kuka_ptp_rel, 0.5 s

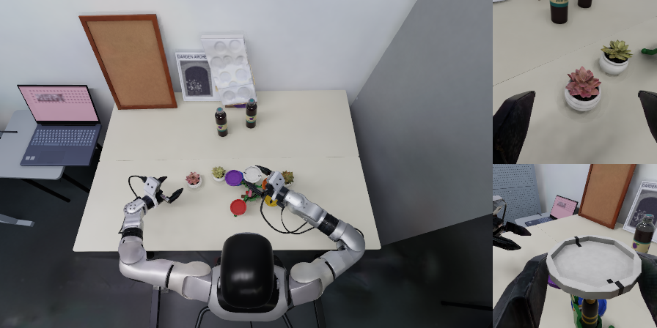R joints -60 -67 52 -23 80 2 0, 335 0 249, 55 83 -2, 83 -55 -1, 61. L joints -45 91 -69 26 -93 -13 -50, 340 300 132, 75 -56 -35, -57 -82 8, 81. Camera -9 14 1030, 44 1 -90, 3 -100 1

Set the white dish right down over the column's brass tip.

R: PTP_REL {A1 1.34, A2 0.88, A3 0.81, A4 0.95, A5 -1.86, A6 -1.46, A7 0.53}
R: GRIP(20.7)
L: GRIP(82.4)
